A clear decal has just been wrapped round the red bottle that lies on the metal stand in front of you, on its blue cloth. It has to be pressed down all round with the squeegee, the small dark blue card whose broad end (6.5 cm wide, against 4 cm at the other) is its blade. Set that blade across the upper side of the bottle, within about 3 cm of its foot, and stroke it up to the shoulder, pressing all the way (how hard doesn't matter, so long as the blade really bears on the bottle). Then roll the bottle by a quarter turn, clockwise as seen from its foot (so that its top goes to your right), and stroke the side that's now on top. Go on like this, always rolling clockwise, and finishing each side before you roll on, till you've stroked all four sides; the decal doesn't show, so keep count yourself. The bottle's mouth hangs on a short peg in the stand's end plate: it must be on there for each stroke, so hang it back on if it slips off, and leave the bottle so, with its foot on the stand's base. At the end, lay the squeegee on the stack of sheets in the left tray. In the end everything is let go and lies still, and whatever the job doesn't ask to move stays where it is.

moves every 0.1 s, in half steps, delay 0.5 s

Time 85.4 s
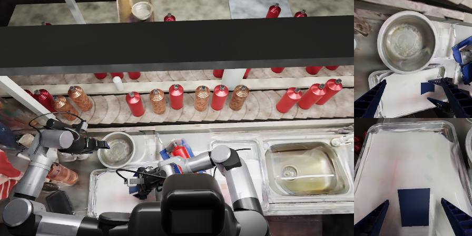C564 R433803297428569491488501599089e541722308 L401764334528594518594469511097e376691260

R512464501
R516448503
R514446502
R513452500e525486507
R509466498e518494503
R503478497
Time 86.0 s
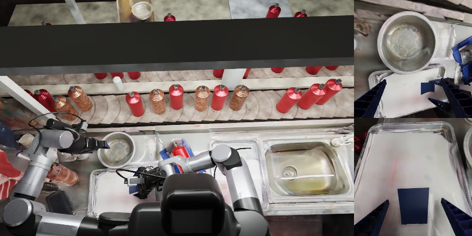C564 R435800297429570491488500599089e543720309 L401764334528594518594469511097e376691260

R502490499
R500494500
hold
hold
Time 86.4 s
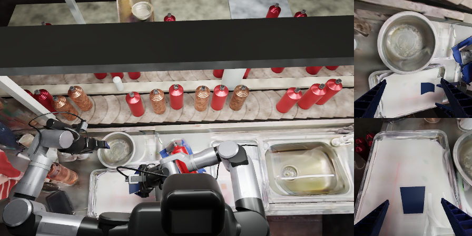C564 R437791297428569491488500599089e547717311 L401764334528594518594469511097e376691260

hold
hold
hold
hold
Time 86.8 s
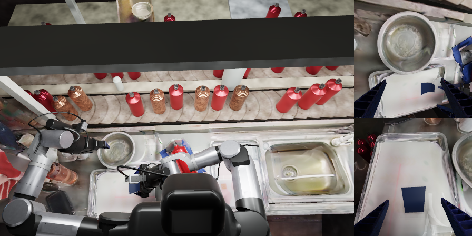C564 R438790297428569491488500599089e548716312 L401764334528594518594469511097e376691260

hold
hold
hold
hold
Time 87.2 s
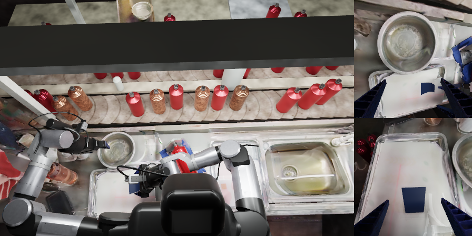C564 R437790297428569491488500599089e548716312 L401764334528594518594469511097e376691260

hold
hold
hold
hold
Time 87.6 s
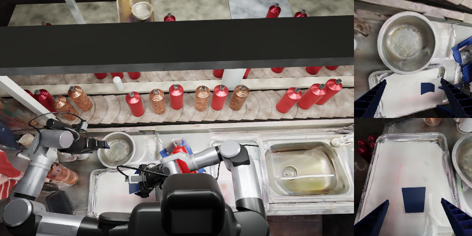C564 R437790297428569491488500599089e548716312 L401764334528594518594469511097e376691260

done
